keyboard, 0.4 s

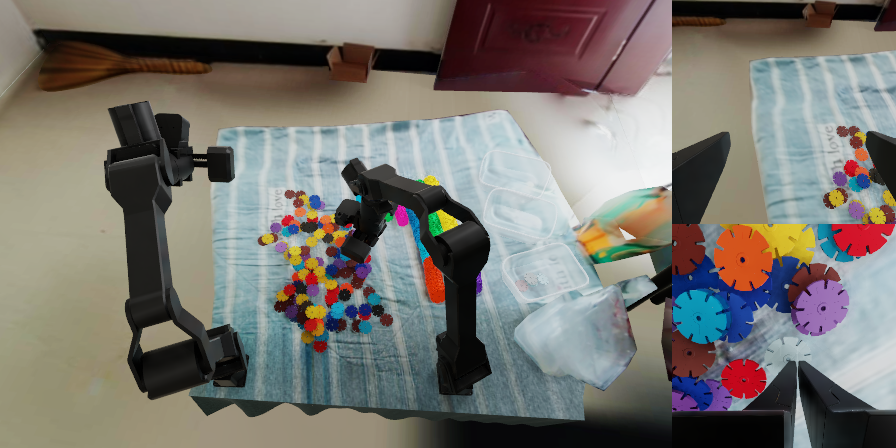R 81 846 502, -1 100 1, 51 0 86, 2. L -272 562 525, 5 63 78, 100 -1 -5, 86. Camera 862, 0 83 55, 100 0 0

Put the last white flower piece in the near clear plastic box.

R> a2 s1 e9 z37
